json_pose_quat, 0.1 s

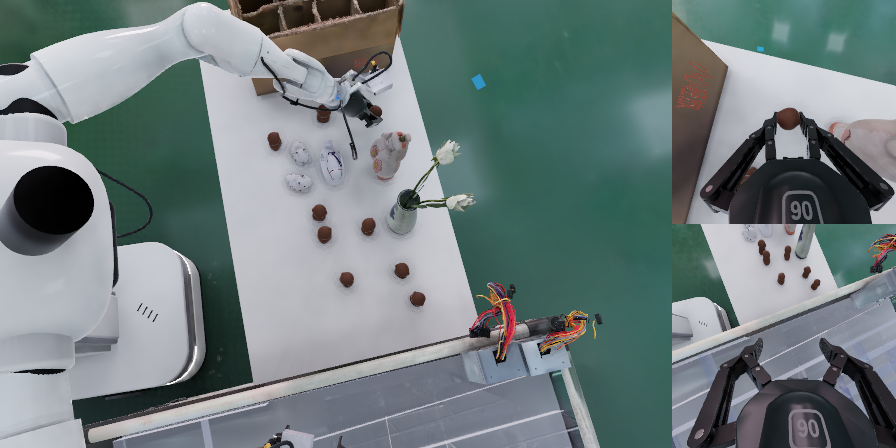R 342 -353 339, 27 44 -85, 94 -32 13, 95. L 606 394 60, 48 15 -87, 31 -95 1, 37. Camera 404 -215 1333, 4 24 -97, 99 -15 0
{"right": {"position": [0.342, -0.353, 0.339], "rotation": [0.102, -0.774, -0.574, -0.249], "gripper": 0.095}, "left": {"position": [0.606, 0.394, 0.060], "rotation": [0.036, -0.954, -0.152, -0.256], "gripper": 0.037}}

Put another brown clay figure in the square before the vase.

{"right": {"gripper": 0.094}, "left": {"position": [0.593, 0.384, 0.077], "rotation": [0.018, -0.965, -0.099, -0.243], "gripper": 0.000}}
